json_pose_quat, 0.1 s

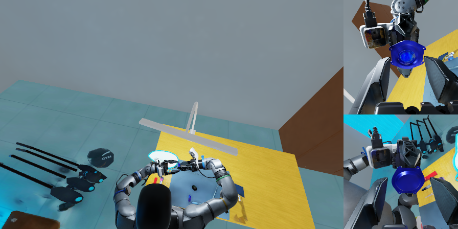R 257 -96 225, 0 96 -29, 60 -23 -76, 58. L 258 -82 219, 0 -96 27, -79 -16 -59, 44. Camera -56 -37 1079, 62 -1 -78, 1 -100 2
{"right": {"position": [0.257, -0.096, 0.225], "rotation": [0.564, -0.762, -0.255, -0.191], "gripper": 0.058}, "left": {"position": [0.258, -0.082, 0.219], "rotation": [0.353, 0.267, -0.542, 0.714], "gripper": 0.044}}

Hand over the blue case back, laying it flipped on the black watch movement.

{"right": {"position": [0.257, -0.094, 0.226], "rotation": [0.568, -0.759, -0.255, -0.190]}, "left": {"position": [0.258, -0.082, 0.218], "rotation": [0.353, 0.267, -0.543, 0.714], "gripper": 0.000}}
